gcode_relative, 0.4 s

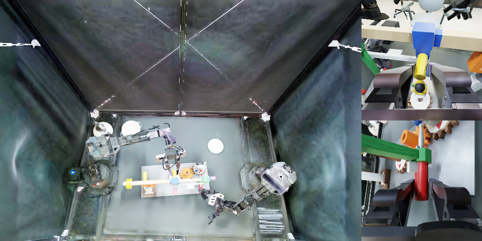R -74 -126 53, 44 74 -51, 11 -61 -78, 20. L -12 28 207, -86 -19 -47, -23 97 2, 17. Camera -232 12 1256, 45 -1 -90, 1 -100 2

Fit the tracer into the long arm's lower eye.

T1 G91 G1 X-3.2 Y3.4 Z1.6 A0.3 B1.2 C-0.4 S0.0
T2 G91 G1 X1.2 Y-0.2 Z0.1 A-0.1 B-0.3 C0.0 S2.1
